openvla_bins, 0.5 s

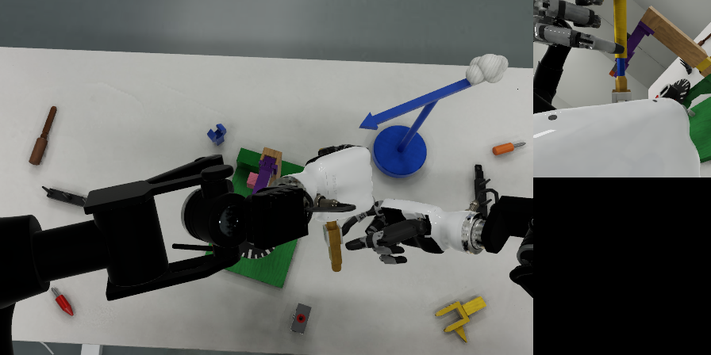R 111 86 776, -99 7 -11, -12 -34 93, 32, tips -42 128 184, -42 178 195, -48 131 147, -67 136 137, -87 143 129. L 85 27 750, -4 15 99, 98 -17 6, 14, tips 18 115 195, 17 167 199, 28 130 154, 49 134 148, 71 139 144. Camera 956, 0 -30 -96

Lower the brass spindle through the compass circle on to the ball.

122 128 127 128 128 128 105 128 128 128 128 128 128 128 128 128 128 128 128 128 128 128 128 128 128 128 128 128 0 128 128 128 128 128 128 128 128 128 128 128 128 128 128 128
